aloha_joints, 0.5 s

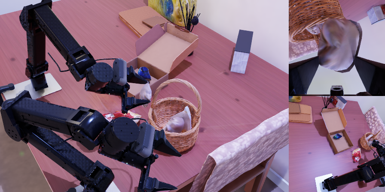R joints -57 26 35 -38 -20 1, 166 -453 199, 74 -50 -46, 63 75 19, 88. L joints -76 111 84 -9 -51 -7, 259 -147 193, 89 -28 -36, 42 83 38, 68. Camera -141 -849 854, 37 67 -64, 87 -49 0
[-1.327, 1.943, 1.468, -0.152, -0.890, -0.117, 0.77, -0.996, 0.448, 0.605, -0.667, -0.341, 0.019, 1.00]

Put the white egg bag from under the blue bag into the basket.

[-1.398, 2.240, 1.981, -0.615, -1.163, -0.742, 0.72, -0.996, 0.448, 0.605, -0.667, -0.341, 0.019, 1.00]
